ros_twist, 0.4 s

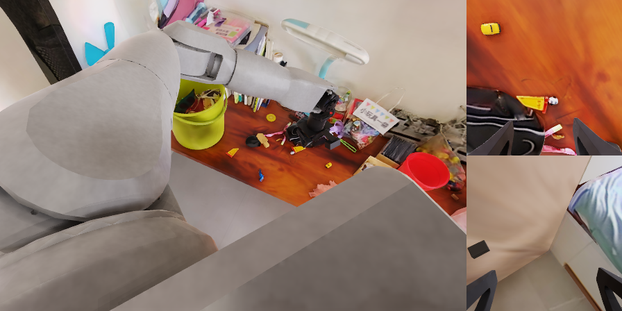R 601 -285 -113, 80 -6 -60, 2 -99 13, 89. L 551 388 130, -1 -9 -100, -100 -1 1, 53. Base. Head 63 59. Camera 77 82 857, 23 46 -86, 89 -46 -1

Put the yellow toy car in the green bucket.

right_twist: {linear: {x: 0.000, y: 0.000, z: 0.000}, angular: {x: 0.00, y: 0.00, z: 0.00}}
right_gripper: {position: 0.089}
left_twist: {linear: {x: 0.066, y: -0.069, z: -0.070}, angular: {x: 0.03, y: -0.02, z: 0.03}}
left_gripper: {position: 0.053}
cmd_vel: {linear: {x: 0.000, y: 0.000}, angular: {z: 0.000}}
head: {pan: 0.00, tilt: 0.00}
